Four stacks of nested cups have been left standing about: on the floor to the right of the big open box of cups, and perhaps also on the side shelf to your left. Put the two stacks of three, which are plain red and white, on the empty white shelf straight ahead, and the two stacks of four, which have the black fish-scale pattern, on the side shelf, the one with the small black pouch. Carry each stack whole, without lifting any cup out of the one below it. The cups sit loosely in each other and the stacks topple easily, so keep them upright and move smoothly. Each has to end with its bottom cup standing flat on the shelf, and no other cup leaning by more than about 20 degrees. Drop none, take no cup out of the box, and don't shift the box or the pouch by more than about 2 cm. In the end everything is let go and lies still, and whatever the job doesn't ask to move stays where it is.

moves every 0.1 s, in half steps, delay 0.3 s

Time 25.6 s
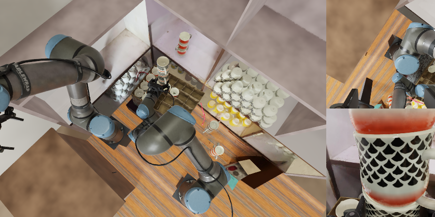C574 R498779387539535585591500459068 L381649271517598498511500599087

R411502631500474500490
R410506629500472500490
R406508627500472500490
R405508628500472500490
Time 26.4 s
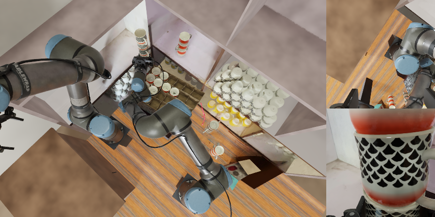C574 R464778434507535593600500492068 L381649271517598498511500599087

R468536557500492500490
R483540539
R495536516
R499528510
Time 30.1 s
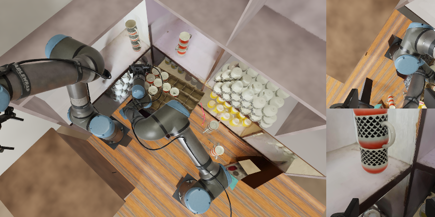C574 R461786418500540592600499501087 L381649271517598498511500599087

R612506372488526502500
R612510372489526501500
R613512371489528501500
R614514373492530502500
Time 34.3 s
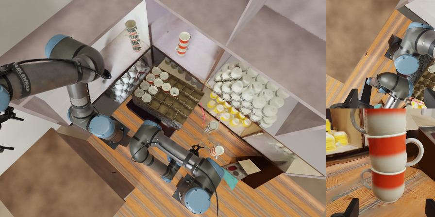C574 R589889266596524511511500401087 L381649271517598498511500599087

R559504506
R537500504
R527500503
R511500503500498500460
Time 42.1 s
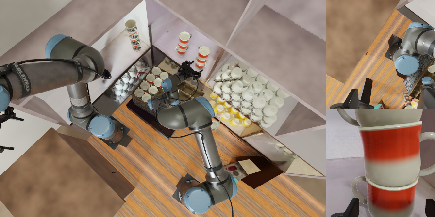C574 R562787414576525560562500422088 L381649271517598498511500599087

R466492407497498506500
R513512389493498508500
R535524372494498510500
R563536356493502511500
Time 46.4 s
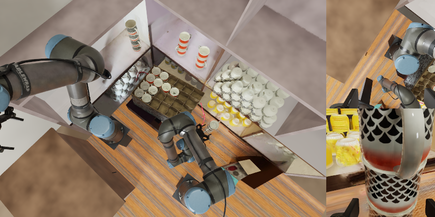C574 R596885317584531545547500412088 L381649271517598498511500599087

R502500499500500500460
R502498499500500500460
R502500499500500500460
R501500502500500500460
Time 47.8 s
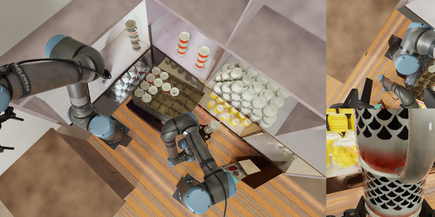C574 R600886318584531545548500412068 L381649271517598498511500599087

R489434472500490500490
R491452475500490500490
R493466483500492500490
R495486496
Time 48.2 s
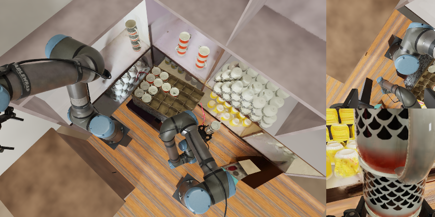C574 R599876315582531548550500413068 L381649271517598498511500599087

R498494497
hold
hold
hold
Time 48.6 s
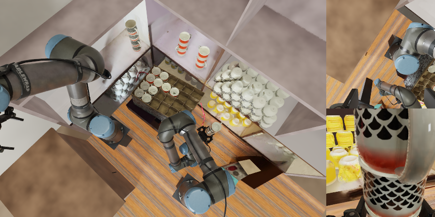C574 R598870312580531551554500416068 L381649271517598498511500599087

R497492495
R494484490500496500490
R488456484500492500490
R485434481500488500490
R479398491500486500490
R473376509500484500490
R467358535500484500490
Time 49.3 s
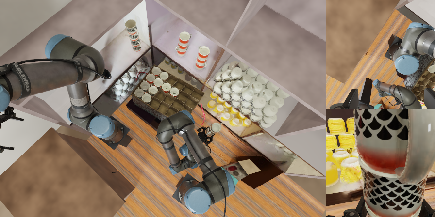C574 R597868310579531553555500417068 L381649271517598498511500599087

R463356544500484500490
R457356554500482500490
R453358554500480500490
R443364558500476500490
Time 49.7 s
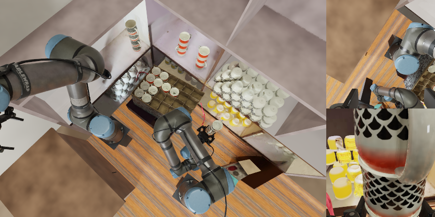C574 R593847310574531560563499422068 L381649271517598498511500599087

R437366559503472501490
R424374561501468502490
R416380566500468500490
R403396573500466500490
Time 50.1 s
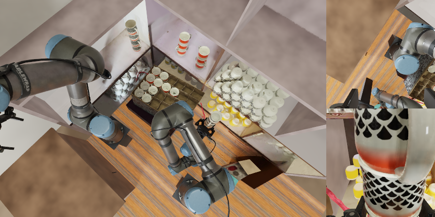C574 R584819321565531570573499432068 L381649271517598498511500599087

R397406577502464499490
R388422582500464500490
R383430585500464500490
R377448588500466500490
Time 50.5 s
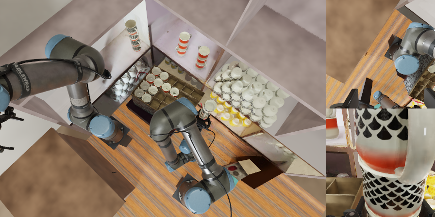C574 R568799333549531581586500448068 L381649271517598498511500599087

R374458590501466502490
R369470590501468502490
R369472590501468502490
R368478588500468500490
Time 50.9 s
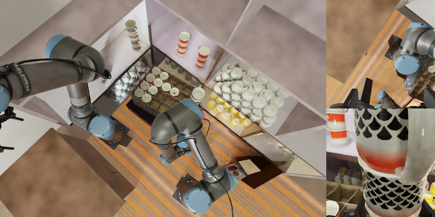C574 R547788349530531590595499469068 L381649271517598498511500599087

R368480588500470500490
R368482588500470500490
R367482589502472499490
R368480588502472499490
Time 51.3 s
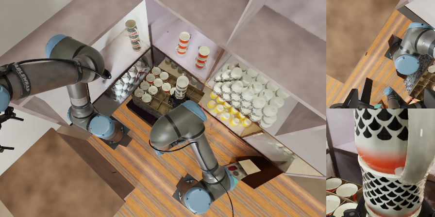C574 R524784365511531594599500488068 L381649271517598498511500599087

R368480588500472500490
R370486587500472500490
R368488588500472500490
R370488587500474500490
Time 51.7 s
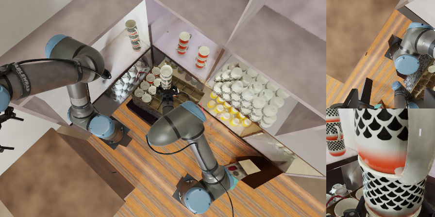C574 R500780381495531595600500506068 L381649271517598498511500599087

R366488585498472501490
R366488585500472500490
R366488585500472500490
R368488584500474500490
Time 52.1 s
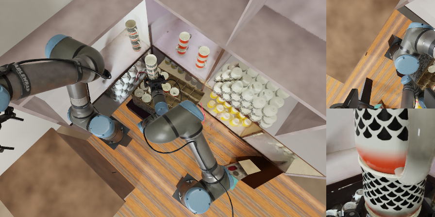C574 R477778397478531593597500523068 L381649271517598498511500599087

R367488582500474500490
R368492579500474500490
R372494579500474500490
R393504567500478500490
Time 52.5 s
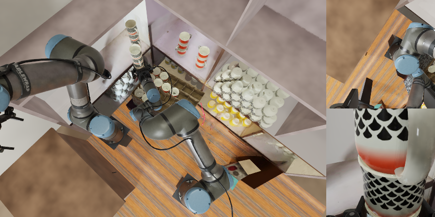C574 R453776412463531587592500539068 L381649271517598498511500599087

R413510558500484500490
R448526539500490500490
R467532528
R485532511
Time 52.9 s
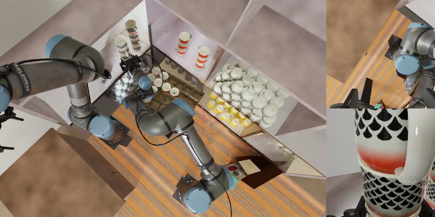C574 R432775425450531581585500552068 L381649271517598498511500599087

R495524507
R498512501
R498504501
hold
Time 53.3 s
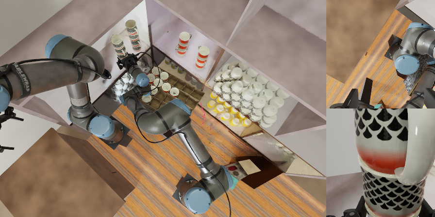C574 R426780430448531579583500555068 L381649271517598498511500599087

hold
R500500500500500500520
R500500500500500500520
R500500500500500500520
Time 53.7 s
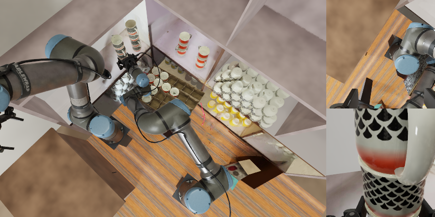C574 R426781430448531579583500555068 L381649271517598498511500599087

R500500500500500500515
R505496493
R510492485
R526480460
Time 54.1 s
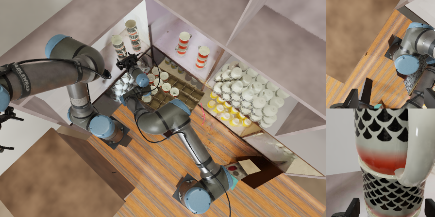C574 R426781430448531579583500555087 L381649271517598498511500599087

R536466445
R550450421
R556440413
R554438417
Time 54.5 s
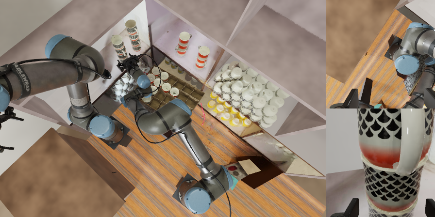C574 R429780426448531579584500555087 L381649271517598498511500599087

R547442429
R529458454
R521470468
R506484487
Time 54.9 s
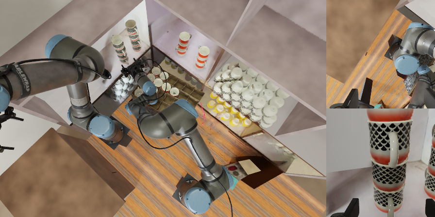C574 R438771411448531579584500555087 L381649271517598498511500599087

R503490494
R500494500
R500496500
R500496500
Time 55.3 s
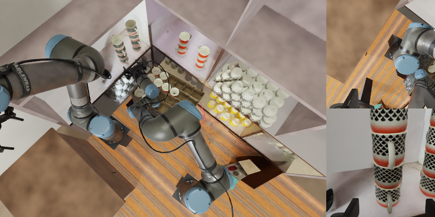C574 R442767406448531579584500555087 L381649271517598498511500599087

hold
hold
hold
hold
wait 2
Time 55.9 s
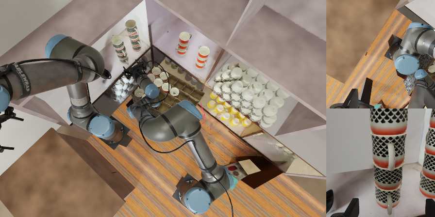C574 R442766406448531579584500555087 L381649271517598498511500599087

hold
hold
hold
hold
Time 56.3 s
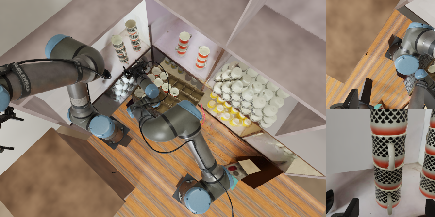C574 R442766406448531579583500555087 L381649271517598498511500599087

hold
hold
hold
hold
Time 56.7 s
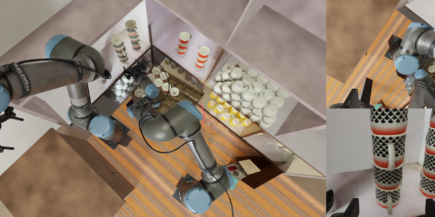C574 R442766406448531579583500555087 L381649271517598498511500599087

hold
hold
hold
hold
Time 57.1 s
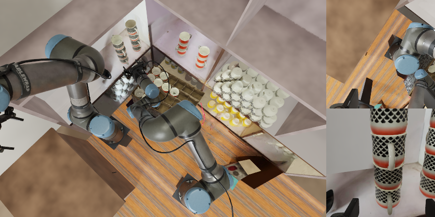C574 R442766406448531579583500555087 L381649271517598498511500599087

done
